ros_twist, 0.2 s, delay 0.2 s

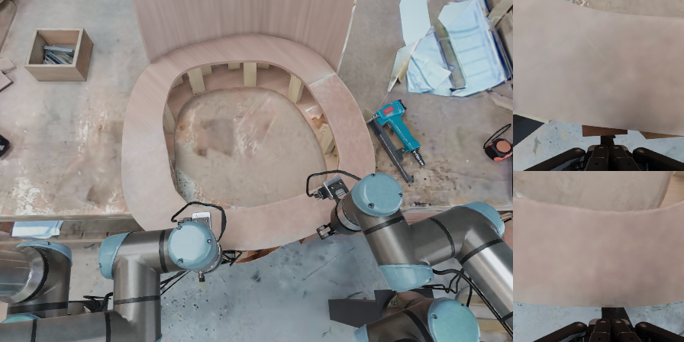R 229 -238 156, -1 0 -100, 42 -91 0, 0. L 161 74 130, 0 -1 -100, 5 -100 1, 0. Camera 80 -16 999, 34 -3 -94, -3 -100 2

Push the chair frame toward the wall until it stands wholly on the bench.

right_twist: {linear: {x: 0.000, y: 0.000, z: 0.000}, angular: {x: 0.00, y: 0.00, z: 0.00}}
right_gripper: {position: 0.000}
left_twist: {linear: {x: 0.002, y: 0.000, z: 0.000}, angular: {x: 0.00, y: 0.00, z: 0.00}}
left_gripper: {position: 0.000}
